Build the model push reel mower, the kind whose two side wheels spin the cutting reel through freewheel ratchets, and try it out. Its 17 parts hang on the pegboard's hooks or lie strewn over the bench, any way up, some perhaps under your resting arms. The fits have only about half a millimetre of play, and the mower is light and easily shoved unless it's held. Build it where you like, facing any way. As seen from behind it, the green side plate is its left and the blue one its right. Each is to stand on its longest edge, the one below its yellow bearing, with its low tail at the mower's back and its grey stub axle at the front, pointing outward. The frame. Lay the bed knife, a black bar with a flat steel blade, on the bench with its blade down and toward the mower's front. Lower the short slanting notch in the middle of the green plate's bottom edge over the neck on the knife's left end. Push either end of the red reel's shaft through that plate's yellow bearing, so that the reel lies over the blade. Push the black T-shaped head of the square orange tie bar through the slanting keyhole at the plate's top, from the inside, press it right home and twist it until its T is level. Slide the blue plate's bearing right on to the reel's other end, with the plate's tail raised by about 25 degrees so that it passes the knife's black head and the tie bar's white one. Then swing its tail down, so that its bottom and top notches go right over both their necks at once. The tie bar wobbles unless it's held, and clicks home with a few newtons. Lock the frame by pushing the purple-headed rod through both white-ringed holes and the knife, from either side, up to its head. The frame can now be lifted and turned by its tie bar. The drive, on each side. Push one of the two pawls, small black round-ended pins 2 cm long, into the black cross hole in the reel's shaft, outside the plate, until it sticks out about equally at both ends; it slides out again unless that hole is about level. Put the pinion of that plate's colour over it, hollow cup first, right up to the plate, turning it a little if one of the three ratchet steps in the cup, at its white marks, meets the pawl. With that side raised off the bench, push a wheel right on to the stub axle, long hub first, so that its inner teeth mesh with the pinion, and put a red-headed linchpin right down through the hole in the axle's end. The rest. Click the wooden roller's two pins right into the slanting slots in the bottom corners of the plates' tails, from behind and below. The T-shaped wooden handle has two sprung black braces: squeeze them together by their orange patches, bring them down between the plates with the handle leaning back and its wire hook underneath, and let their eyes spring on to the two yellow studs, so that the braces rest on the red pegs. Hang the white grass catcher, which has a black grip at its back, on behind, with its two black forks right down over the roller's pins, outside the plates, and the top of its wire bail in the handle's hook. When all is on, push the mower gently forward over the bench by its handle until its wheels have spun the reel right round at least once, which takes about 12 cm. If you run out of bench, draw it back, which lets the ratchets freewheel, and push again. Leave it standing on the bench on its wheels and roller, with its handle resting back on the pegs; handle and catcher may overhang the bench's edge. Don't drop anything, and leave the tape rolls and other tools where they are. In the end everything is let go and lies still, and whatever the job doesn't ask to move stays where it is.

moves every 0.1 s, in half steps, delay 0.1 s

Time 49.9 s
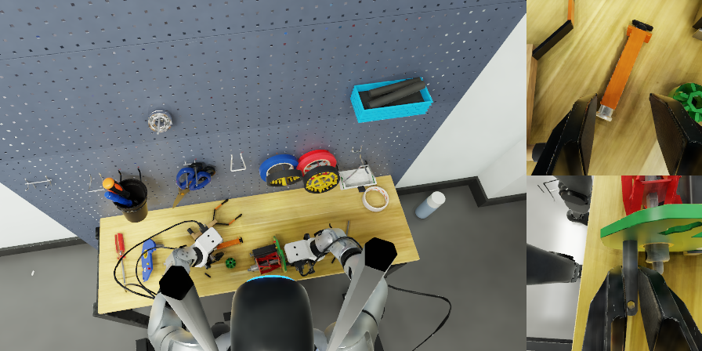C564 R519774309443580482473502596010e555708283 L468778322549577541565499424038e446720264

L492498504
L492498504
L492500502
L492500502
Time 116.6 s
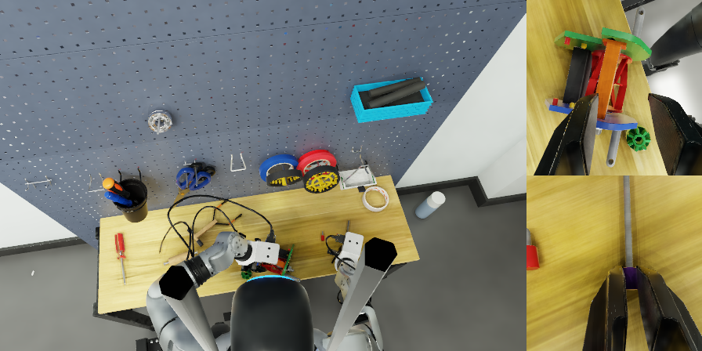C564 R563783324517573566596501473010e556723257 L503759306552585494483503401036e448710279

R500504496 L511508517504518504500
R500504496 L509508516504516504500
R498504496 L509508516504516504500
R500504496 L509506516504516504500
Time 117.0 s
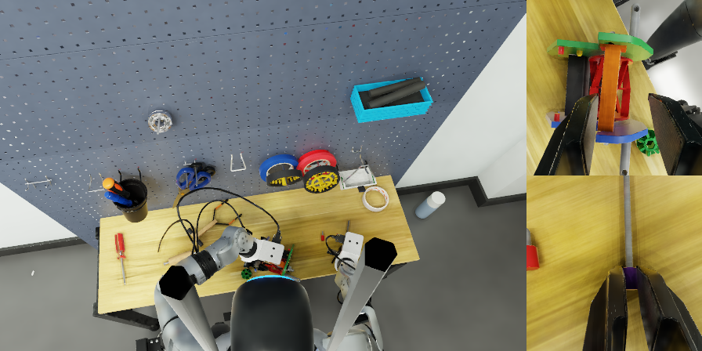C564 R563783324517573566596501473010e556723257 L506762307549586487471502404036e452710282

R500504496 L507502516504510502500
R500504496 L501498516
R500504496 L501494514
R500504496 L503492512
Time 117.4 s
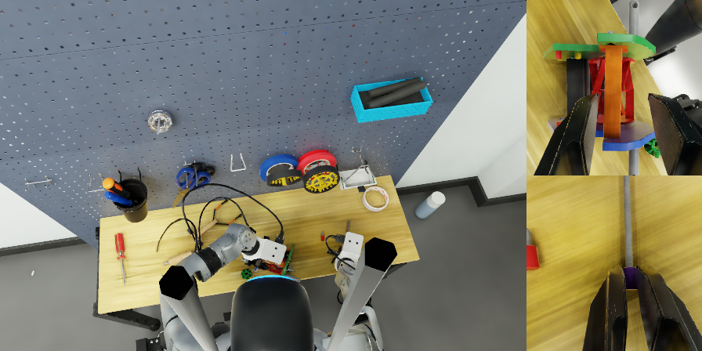C564 R563783324517573566596501473010e556723257 L506763307547587485466502406036e454710283

R500504496 L503492512
R500504496 L503492514
R500504496 L502494510
R500504496 L500496506
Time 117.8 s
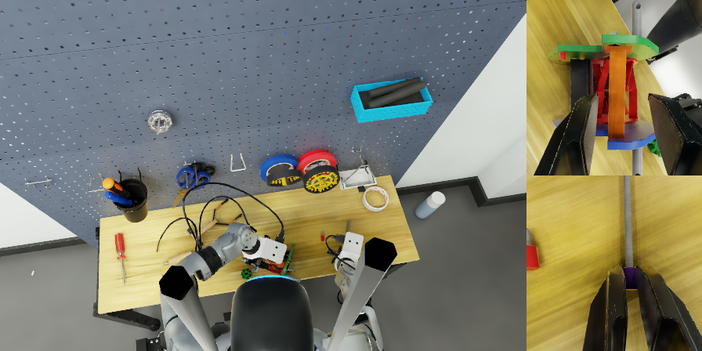C564 R563783324517573566596501473010e556723257 L506762308547587486466503406036e455709283

R500504496 L500496504
R500504496 L500498504
R500504496
R500504496
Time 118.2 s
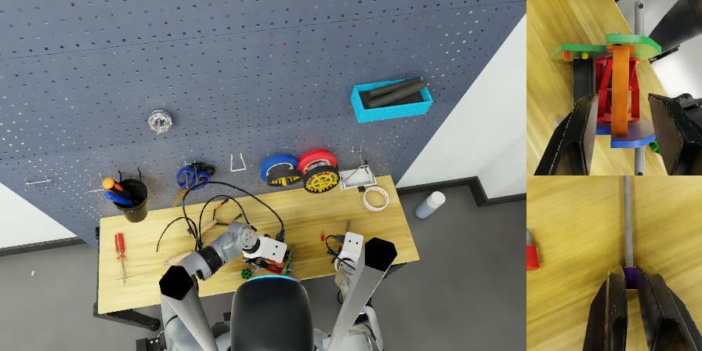C564 R563783324517573566596501473009e556723257 L506762309547587486466503406036e456709284

R500504496
R500504496
R500504496498500500514 L508510498498502502500
R500504496498500500507 L514520499496504502500
R500504496 L516526497494506504500
R498504496 L508518494496506504500
R498502496 L500518496
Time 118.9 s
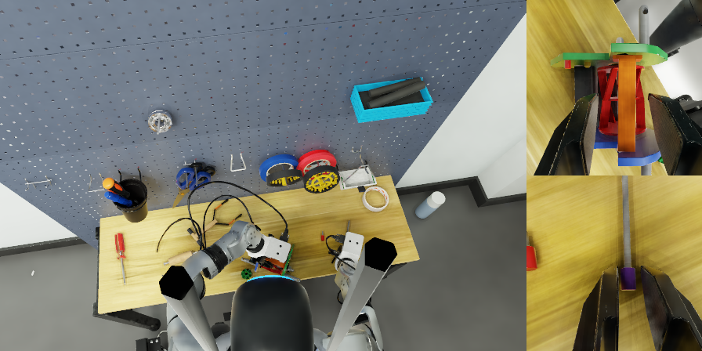C564 R563783324518573566596501473016e556723257 L509764309547587484465501406036e459710284

R498502496 L504516494
R498502496 L506520494
R498502496 L508518492
R498502496 L504516494
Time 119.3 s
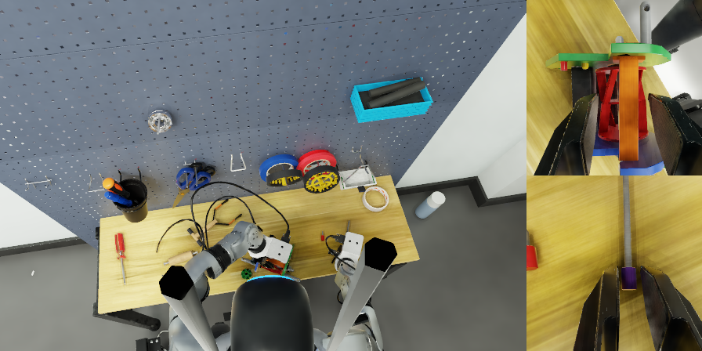C564 R563783324518573566596501473016e556723257 L510766309546587483464501407036e461710284

R498500494 L502516492
R498498494 L502514492
R500498496 L500512492498502502464
R502498496502500500500 L500508492498502502464
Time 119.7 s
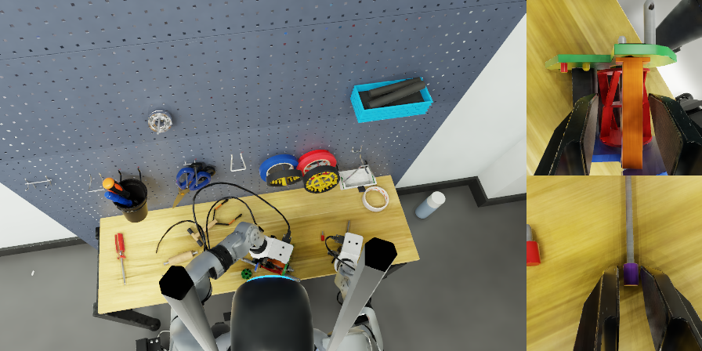C564 R562783324517573566596501474016e556723256 L510768309545588483464501407029e462711284

R502498498502502500485 L500508492498502502479
R502498500502502500485 L500506494498500500488
R504498500502502498492 L500506494498500500488
R504498500502502498492 L500504494498500500488
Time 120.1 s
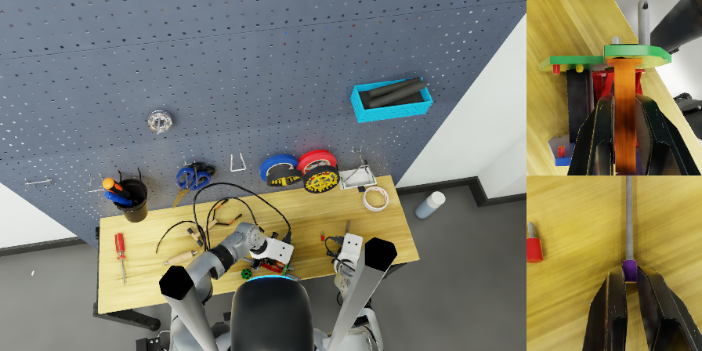C564 R562783323517573566597501474010e556724255 L510768309545588483464500407013e462711284

R504498500502500500492 L498504494
L500504494
L500504496
R504498500 L500504496
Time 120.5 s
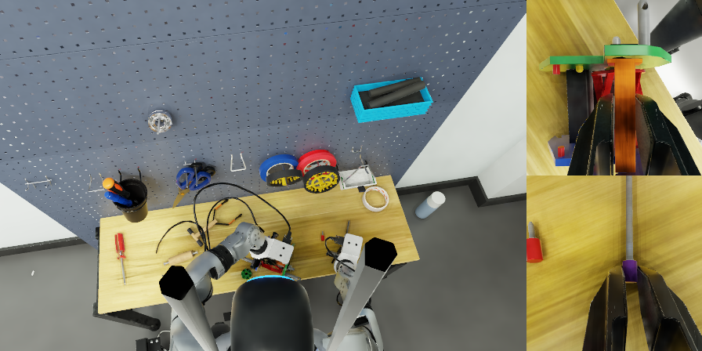C564 R562783323517573566597502474010e556724255 L510768308545588483463500407013e462711284

L498504496
L498504496
L498504496
L498504496
L498504496
L498504496
L500504496
L500504496
L498504496
L498504496
R498484500498490498492 L500504498500502502490
R494468498498478498492 L500504502500506502490
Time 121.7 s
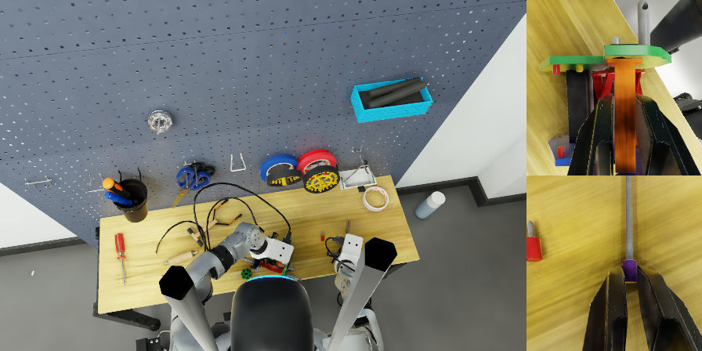C564 R562782323516573566597501475010e557723255 L510768308545588483463500407013e463711284

R486466493502466498492 L502504504500508500490
R470466501508456500492 L500504508500508500490
R470470503512452499492 L500504508500508500490
R474472501512452497492 L502504508500508502490
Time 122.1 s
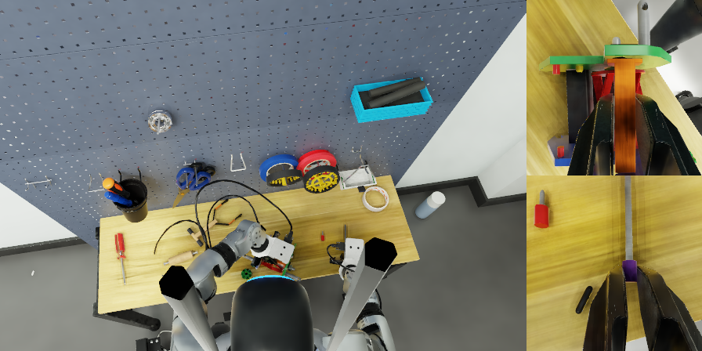C564 R561780318503576565600498497009e563720251 L511768309544587480458500409013e465710285

R470474501512452499492 L498504506
R472474501512452499492 L496504504
R472476499512450499492 L496504502
R472478499514450499492 L494504502
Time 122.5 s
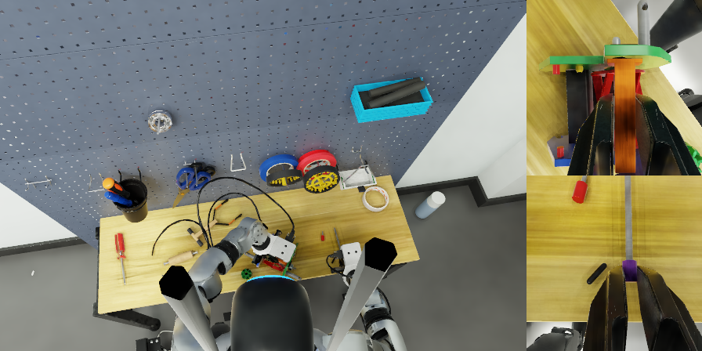C564 R559778315488575566598497521009e567717249 L512768310544587479456500410013e467709286

R474482497512450499492 L494504502
R478486495512452497492 L496504500
R478488493510452496492 L496504500
R478490493510452498492 L498504500
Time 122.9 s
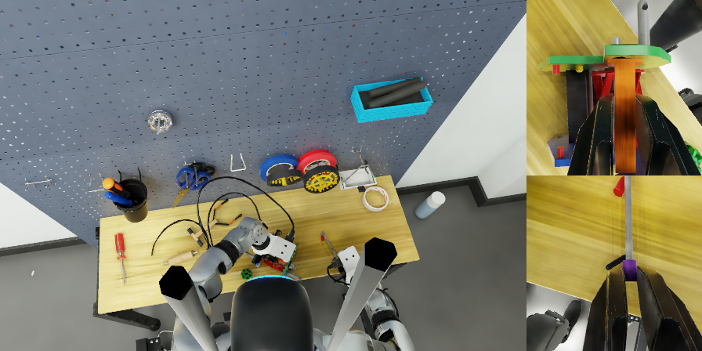C564 R555777312471573562588495547009e569714248 L512768310544587478456500410013e468709286

R480492493510450496492
R478492493512450497492 L496504500
R478496491510450496492 L496504502
R480496489510450496492 L496504500
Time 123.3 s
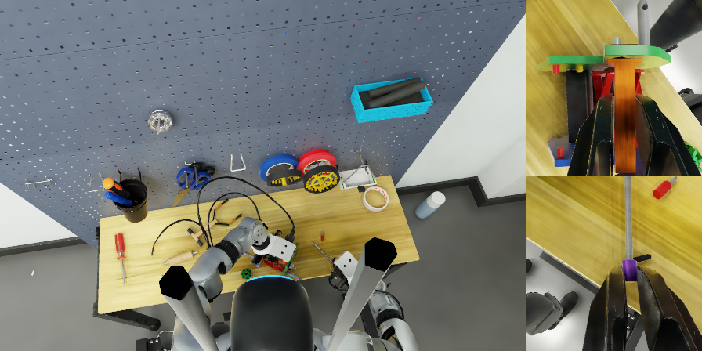C564 R552777309456572554571492569010e570714250 L512768310544587478456500410013e468709286

R481500487510450496492 L496504502
R479502487508452498492
R482500493506466500492 L496504502
R484498501506480500492 L496502502
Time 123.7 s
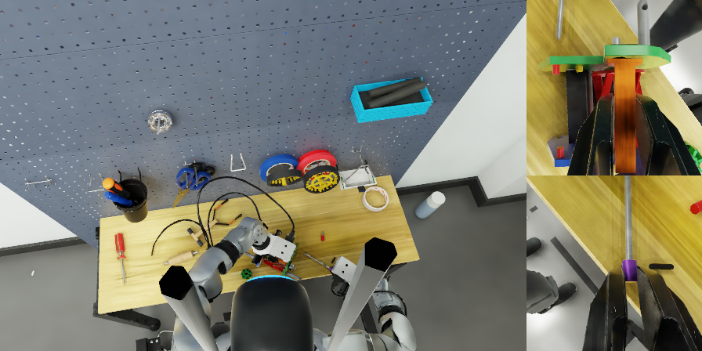C564 R550779306444571543550488586010e569714254 L512768310544587478456500410013e468709286

R482498505506488502492 L496502502
R477496511506488502492 L496502500
R477496511506488502492 L498504500
R477498511506490500492
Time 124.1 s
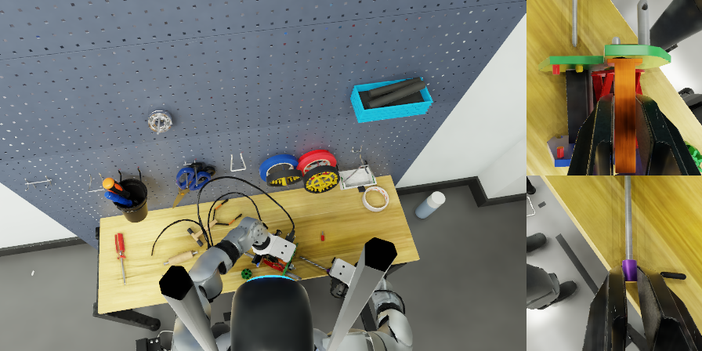C564 R547780305442572539543487589010e568715257 L512768310544587478456500410013e468709286

R481496511506492502492 L496504502
R488492509504494502492 L496502500
R491490512506496502492
R491490512506496502492
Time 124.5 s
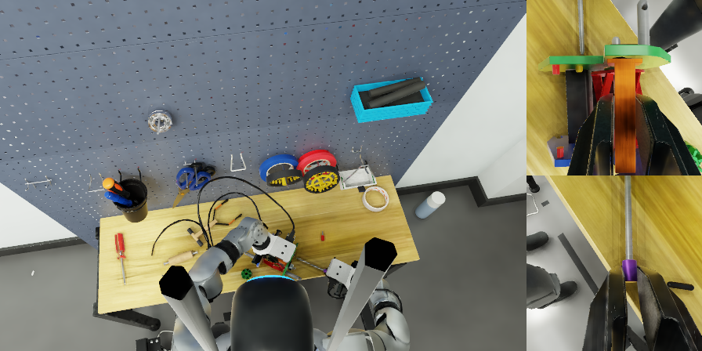C564 R546781305441572537541487590010e567716257 L512768310544587478455500410013e468709286

R494490510
R494490510
R494492508
R498494508
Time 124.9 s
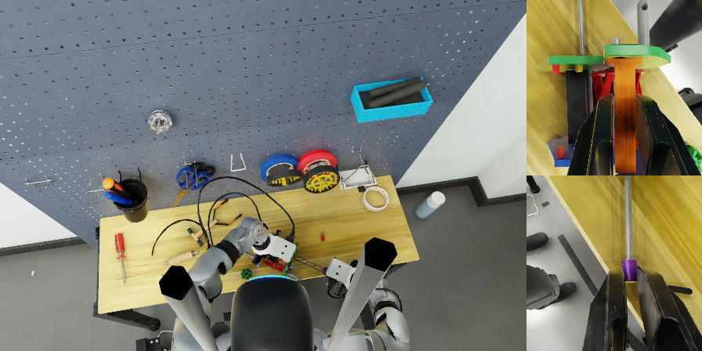C564 R545780306440571537540487590010e567716258 L512768310544587479456500410013e468709286

R500496506
hold
hold
hold
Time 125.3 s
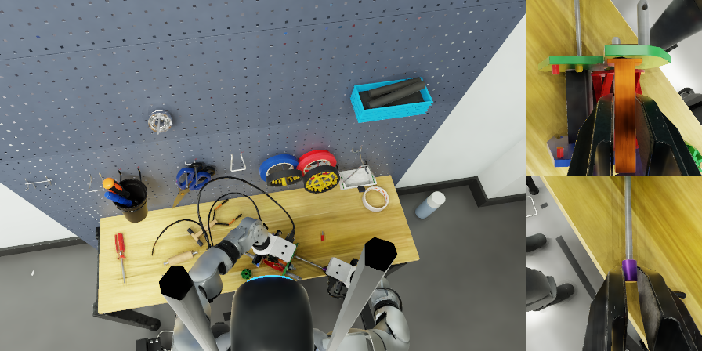C564 R545780306440570538540486591010e567716258 L512768310544587479456500410013e468709286

hold
R498490500503500512492
R498480500509500522492
R500472502515502531492
R504470502515502531492
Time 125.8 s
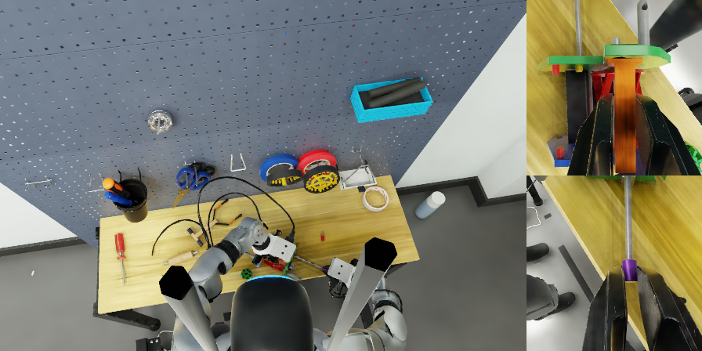C564 R544778307434564539540486590010e565717260 L512768310544587479456500410013e468709286

R504482498509502518492
R508492496506502508492
R508502494
hold
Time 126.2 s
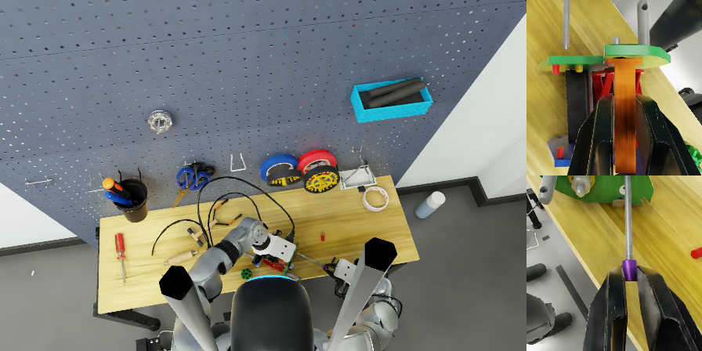C564 R544774307428555543543486589010e560719265 L512768310544587479456500410013e468709286

hold
hold
hold
hold
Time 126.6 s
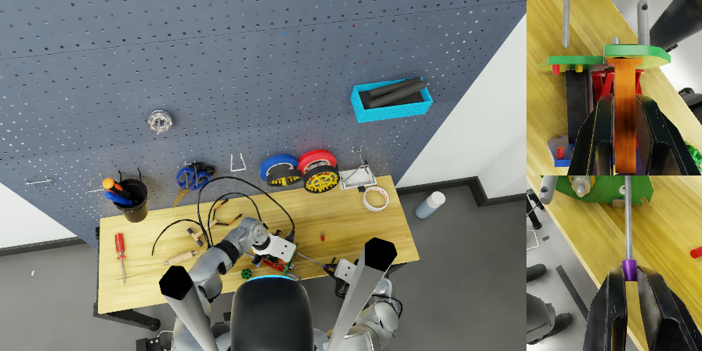C564 R544774307428555543543486589010e560719265 L512768310544587479456500410013e468709286

hold
hold
R506510504496498492492
R506510504496498492492
R506510500496498492492
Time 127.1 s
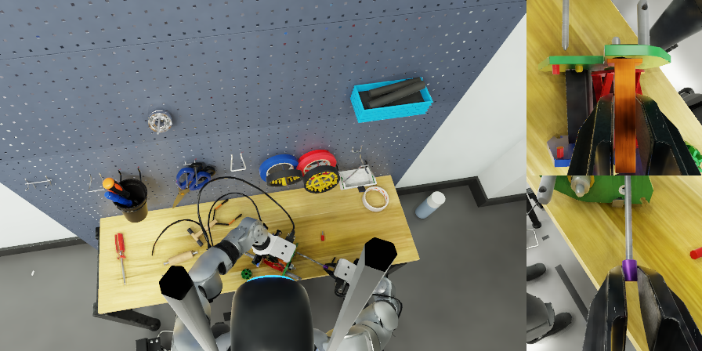C564 R544775307429556543542485589010e560719265 L512768310544587479456500410013e468709286

R506506496
R504504496
R506502498
R506502498
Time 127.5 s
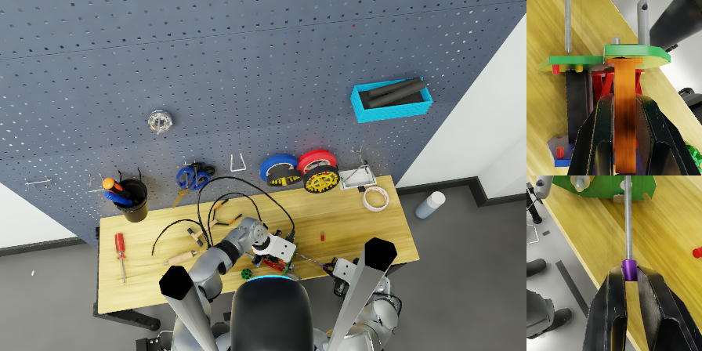C564 R544775307430557542542485590010e560718266 L512768310544587479456500410013e468709286

R504502498
hold
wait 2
R504506502496498494492
R502502502494500492492
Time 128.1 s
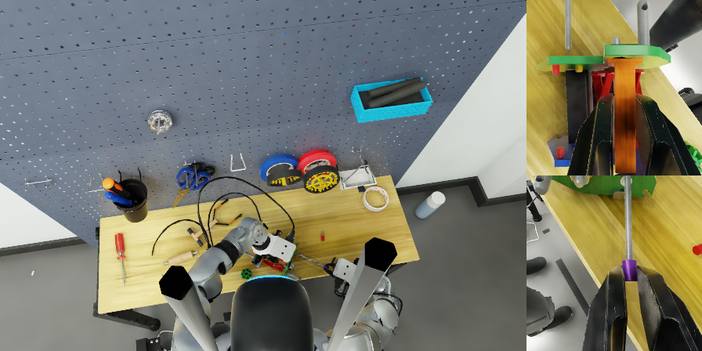C564 R545776307430559541541486590010e558718269 L512768310544587479456500410013e468709286

R502504502491502484492
R502504500491502480492e434482585
R506510490487500475492
R507512484491496486492
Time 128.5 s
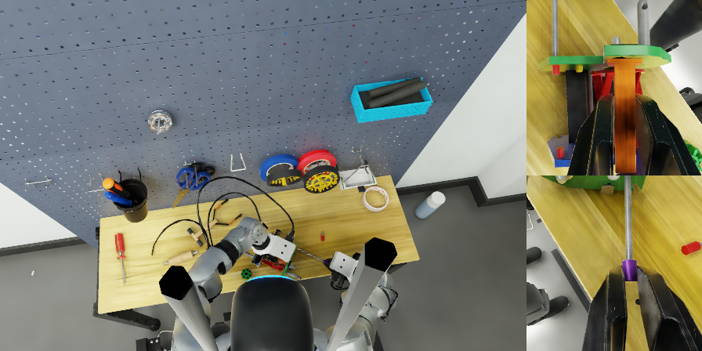C564 R546776309438567539541485590010e553716277 L512768310544588479456500410013e467709286

R502508492494496494492
R498502496
hold
hold
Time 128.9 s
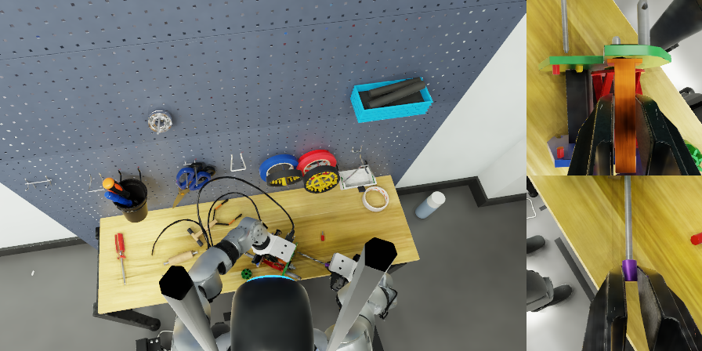C564 R546777309439570538540486591010e551715278 L512768310544588479456500410013e467709286

hold
R500502498e498500502
R502502500e502500498
R506504504500502500492e506502494
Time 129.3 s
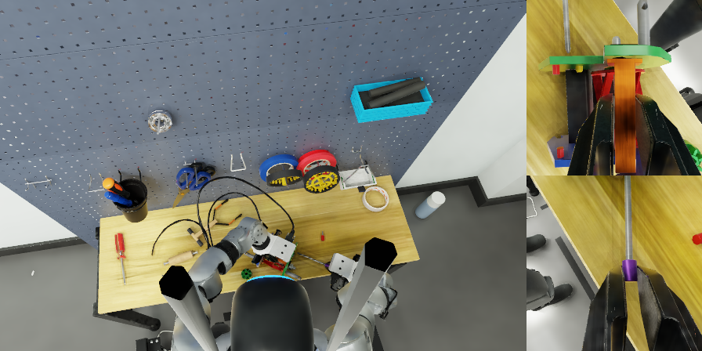C564 R546777309439570537539486591010e552715278 L512768310544588479456500410013e467709286

R510504508e513502489
R514506511502506500492e517504483
R513504515504506502492e523504479
R515504515506506502492e527504473
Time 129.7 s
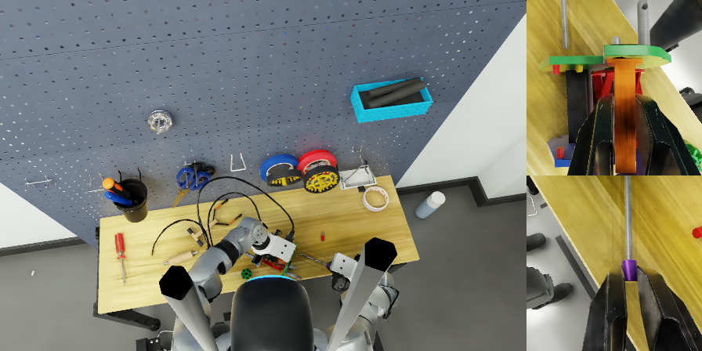C564 R548778309439570537540486591010e554716276 L512768310544588479456500410013e467709286

R511500519506504502492e527502471
R507498516504504502492e527500471
R503494516504504502492e525498473
R507492512e530498467
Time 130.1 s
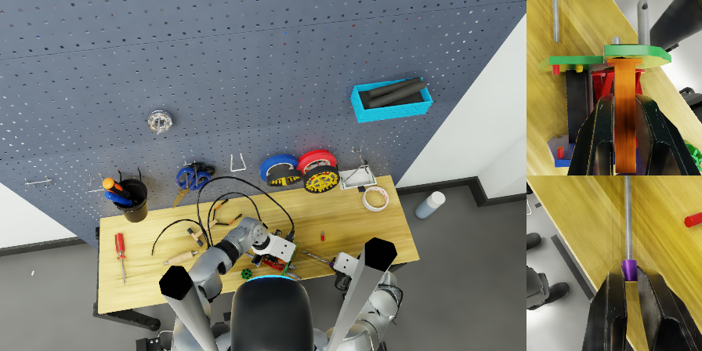C564 R550779310440570539542485590010e559716271 L512768310544588479456500410013e467709286

R508492506e536496458
R506490502e544494446
R500488498e551492434
R490486492500498500492e562492417
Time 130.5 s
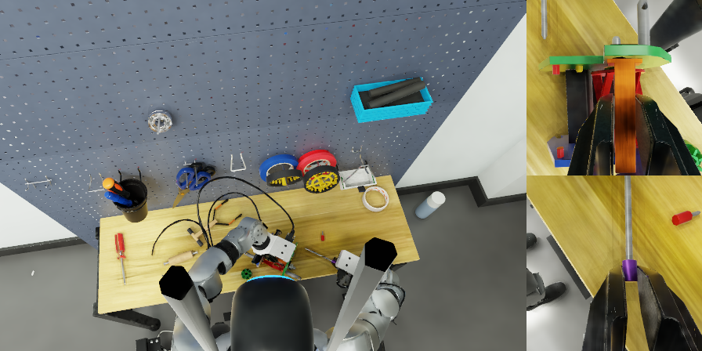C564 R552778312442570541543484589010e560715272 L512768310544588479456500410013e467709286

R481486483e567500387
R471484483498492504492e558516368
R470478493502492502492e546530362
R468476501506490500492e528542363
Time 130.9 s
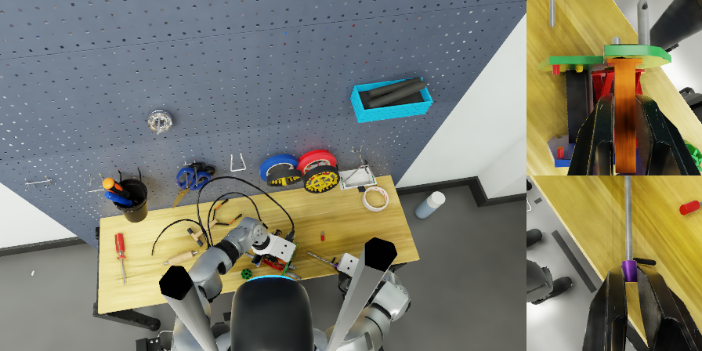C564 R552777308442572538543487589010e567707274 L512768310544588479456500410013e467709286

R478480501506492498492e510554372
R482488497e500564378
R494490502e498564378
R498490502e498564378
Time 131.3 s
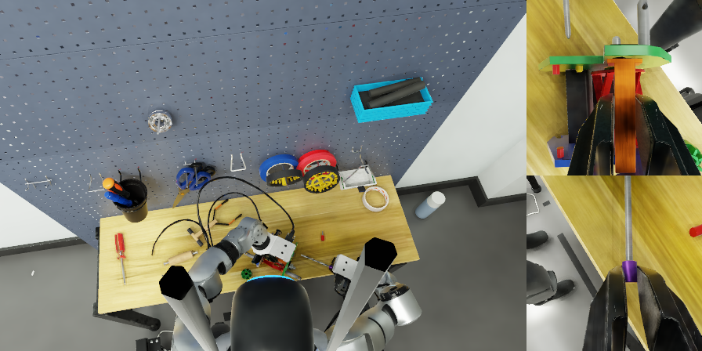C564 R549775307440571536538486591010e571704271 L512768310544588479456500410013e467709286

R498490502e498564378
R496492500e497566380
R496492498e497566380
R496494496e497566380
